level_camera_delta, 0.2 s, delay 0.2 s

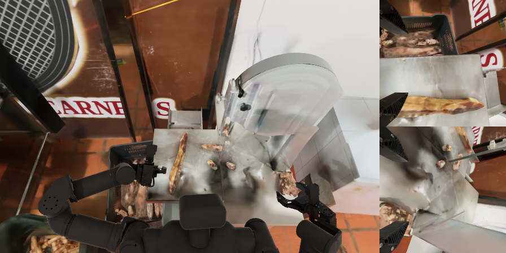R 477 1061 361, -30 60 74, 92 -2 39, 108. L -185 1111 478, -5 86 50, 99 10 -8, 108. Camera 1735, 1 83 55, 100 -1 0

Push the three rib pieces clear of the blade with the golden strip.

L592529498490510493500
